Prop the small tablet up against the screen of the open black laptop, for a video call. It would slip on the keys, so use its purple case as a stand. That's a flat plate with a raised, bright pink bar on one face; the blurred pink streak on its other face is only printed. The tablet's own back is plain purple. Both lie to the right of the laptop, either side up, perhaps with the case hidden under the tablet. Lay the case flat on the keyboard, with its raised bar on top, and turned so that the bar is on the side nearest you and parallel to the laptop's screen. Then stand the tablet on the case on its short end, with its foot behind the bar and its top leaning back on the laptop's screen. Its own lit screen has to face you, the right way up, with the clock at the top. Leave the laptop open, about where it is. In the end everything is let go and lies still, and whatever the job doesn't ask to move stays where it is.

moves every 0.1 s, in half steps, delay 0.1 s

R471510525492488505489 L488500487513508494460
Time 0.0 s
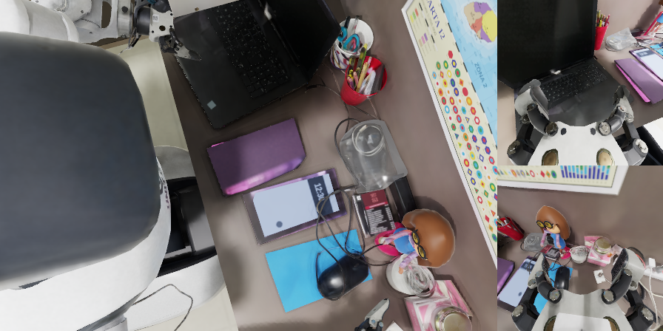C581 R572691210580528553555501416121e456716181 L478716357597526500500500400120e357675312

R444520551481478510489 L476502473526518489460
R420528574473468515493 L463510464534524485460
R409532585469462518500 L457512457541528484471
R408534588467460517500 L455516455541528484483
R411536590468460515500e531462415 L459516452541528482493
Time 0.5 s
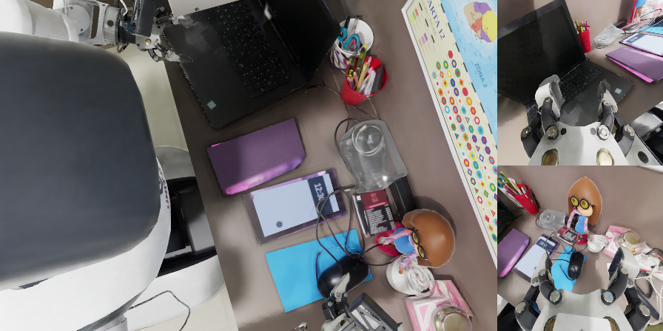C581 R558696223564545562571495430110e455714175 L472716350598516488484528405067e356672311

R417536592468460515500e558454413 L459520450541528482500
R419546591466460517500 L460522448541530484500
R428544596467460517500 L465526448541530484500
R435542599468458515500e630456493 L467528446541528482500
R446544599468458515500e653430493 L469532443542528480500
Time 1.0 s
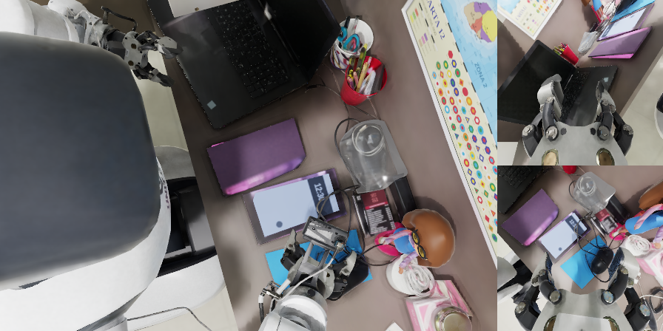C581 R535709249529574561593494464110e474705164 L461721335593508464469569435060e355669315

R457550593466460515500 L472534440542530480500
R467552596466460515500 L475538439541530482500
R471552602466460515500e636422592 L477540437543528483500
R480554602466462515500e617424619 L478544436542528480500e502504516
R487556604466462515500 L481546433542530480500e504506517
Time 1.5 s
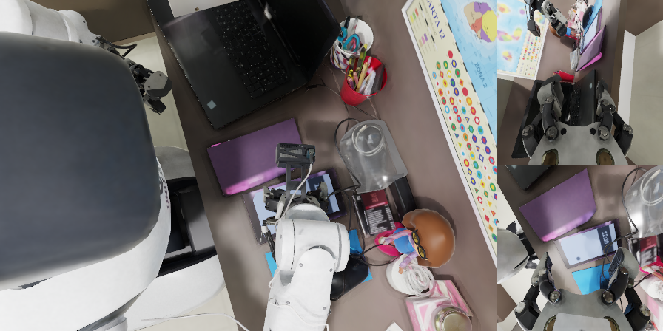C581 R523723274495591541600505500110e507689177 L454731318582512444472593478060e356672316

R491560606466462515500 L480552430541530482500
R490560608468462515500e538432678 L482550431541528482500
R496550587472470511500 L488540444532522485500
R504538568478478506500 L496526455525518486500e505512481
R501520535488490504500 L501514477514508492500
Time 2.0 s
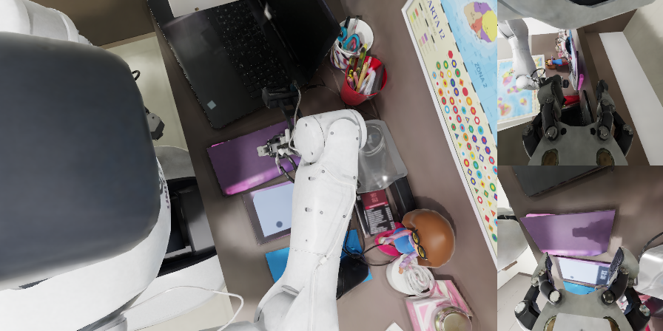C581 R519737299473596512593522529110e519675214 L449744302568523430486597519060e357674315

R505506508 L503500493
R505500498
hold
hold
R509518482
R515536467
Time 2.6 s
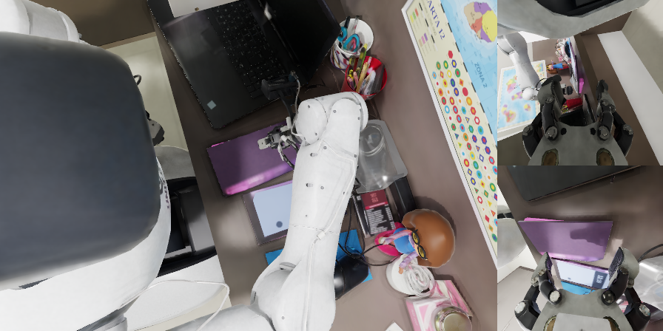C581 R520739302473596508592524530110e518673221 L449744300567524430488597522060e357675314

R512542468500498500500
R504538480e510488487
R499532491e510478497
R507526492
R490514494
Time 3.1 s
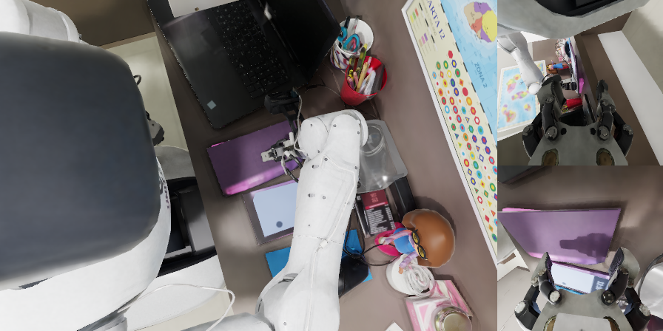C581 R521747297472596508592524531110e519672218 L449744300567524430488597522060e357675314

R471504493
R450502491e513478484
R439502491e515474484
R439500487
R434500487
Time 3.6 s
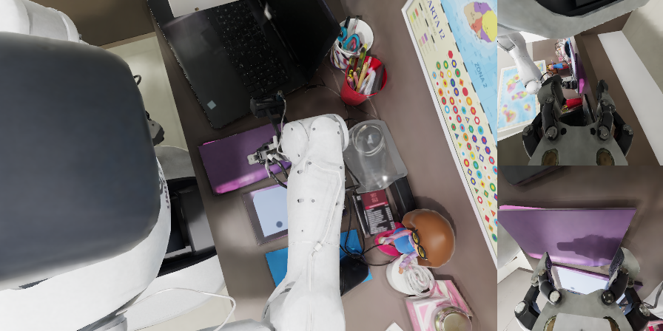C581 R512749295473596508593523530111e521669215 L449744300567524430488597522060e357675314

R430502488
R429502489e505490493
R439504491e504484500
R454500491
R474500494
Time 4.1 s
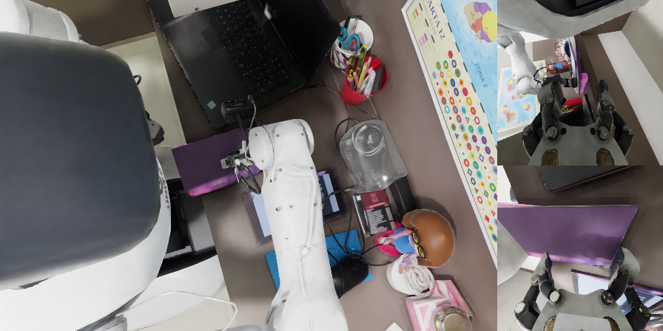C581 R498749293473596508592524530111e522668213 L449744300567524430488597522060e358675314

R488500498
R496502499
R496502499
R496502499
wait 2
R509484499 L523512496493498491495
R521466502 L546524492485494483495
R545452496 L553526480487496489500
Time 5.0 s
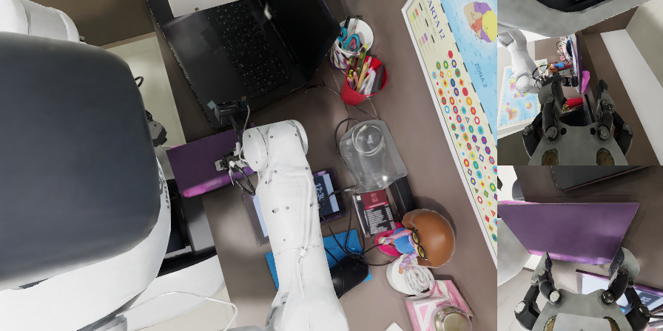C581 R495748292472596507592524531111e522668212 L450745300568521430491597521059e358677314

R561450487 L548520470495498496500
R574464475498504495500e517446479 L539510472499500497492
R579476473497504492500e515444484 L528506479498500499492
R587488465494504489500 L514504491498500499460
R585496464493504491500 L505502498500500500460
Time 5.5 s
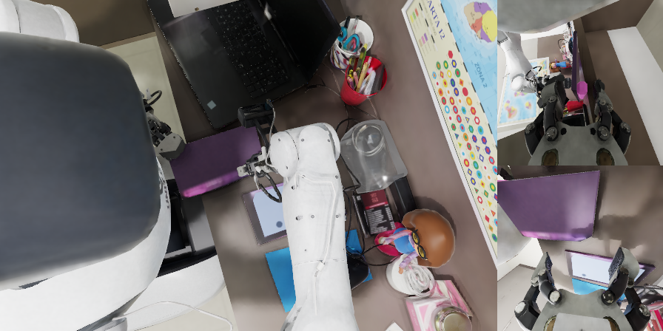C581 R508739287474596506592524531111e525658208 L461749294570513430496599515049e365686311

R584504462493504491500 L500502500500500500463e502502488
R584504462494506489500e504470489 L500500500500500500475e502502488
R584504462494504489500e505468493 L501486503500498500475
R585502463494504489500 L501472503500498500475
R585504463493506491500 L500442500
